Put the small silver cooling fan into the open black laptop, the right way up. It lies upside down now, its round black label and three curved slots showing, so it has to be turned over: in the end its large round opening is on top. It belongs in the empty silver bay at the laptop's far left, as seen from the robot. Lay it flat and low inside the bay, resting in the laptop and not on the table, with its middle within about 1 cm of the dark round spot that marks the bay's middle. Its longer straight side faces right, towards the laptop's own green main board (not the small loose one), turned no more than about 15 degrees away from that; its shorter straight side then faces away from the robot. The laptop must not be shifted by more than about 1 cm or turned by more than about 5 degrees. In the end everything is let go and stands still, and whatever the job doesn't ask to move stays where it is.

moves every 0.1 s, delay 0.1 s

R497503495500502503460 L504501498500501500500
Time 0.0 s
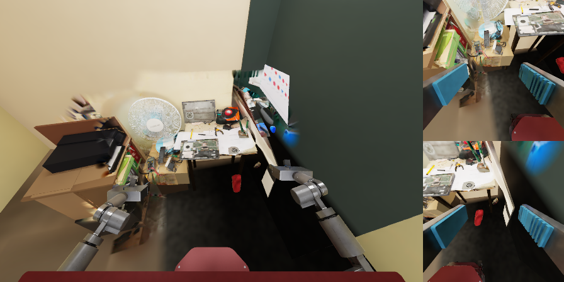C545 R592665369500566575600502498074e597627248 L402682354497568573600503501074e400630234 E500545

R496505491500504506460 L509500497500502499500
R489513480499507513478e502504480 L519502491500504499500
R484519471499511519491e497505469 L528503487500506499500
R480526461498514522500 L536504483499508499500
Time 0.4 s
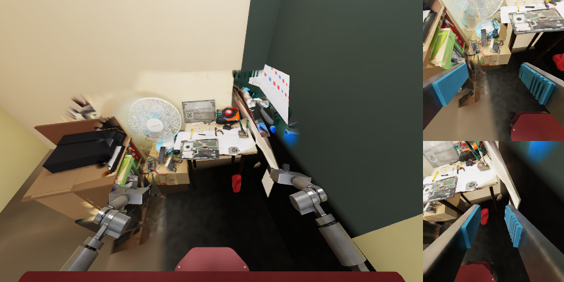C545 R587671361496566575597521487032e594629240 L409684350501569573600503495074e401630230 E500545

R476529457498516526500 L540505481499509499500
R476531455499516527500 L542505480499509499500
R476530455499516527500 L541505479499509499500
R476530455498517527500 L541505480499509499500
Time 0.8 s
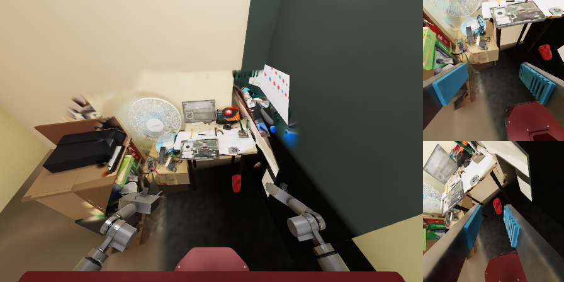C545 R577682345489565575579551467031e585629224 L424686342510570571599502483074e403630225 E500545

R476530456498517528500 L541505480499509499500
R477529457498516527500e489489465 L541504481499509499500
R478528458498516526500e494489469 L540505481499508499500
R482524464499513521500 L533504484499507499500
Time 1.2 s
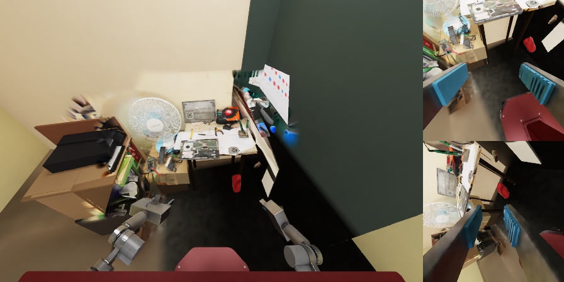C545 R567695327482561577542576450031e576625208 L441688334520571568595501470074e406630221 E500545

R486519471499511517500 L527503487499506499500
R492511482499508511500 L518501492500504500500
R496507490500505507500 L511500496
R500502497501502503500 L505500499
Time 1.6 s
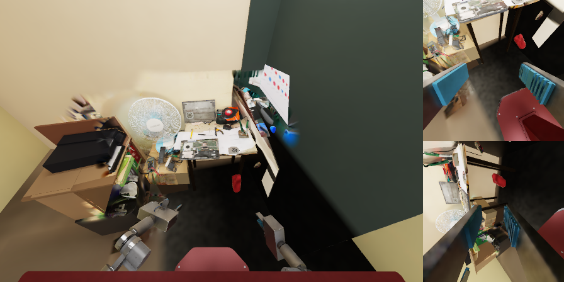C545 R560702316480558579516581444031e574622201 L451689329526571566593501463074e408630219 E500545

R502499500
R502499501
R502499501
R503498501
R503498502
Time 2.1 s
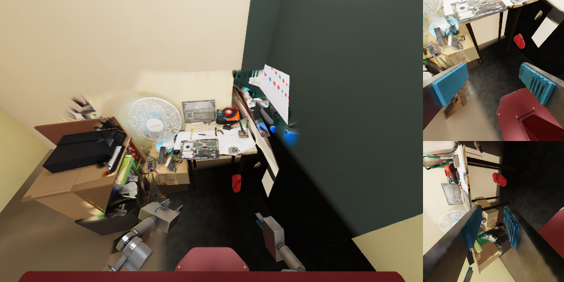C545 R560703315479557579514582445031e575622201 L452690328526571566593501463074e409630218 E500545

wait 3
B505500501
B510501501
B515501500
B518502500
